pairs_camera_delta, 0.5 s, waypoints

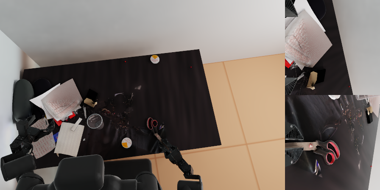R 125 294 1343, -54 -48 69, 77 -61 18, 17. L -541 123 1194, 20 -58 79, 97 24 -8, 108. Camera 1386, 0 -30 -95

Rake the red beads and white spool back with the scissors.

R: position x=-27 y=-52 z=-23 rotation rx=-2.1 ry=+2.2 rz=+3.5 grip=-17
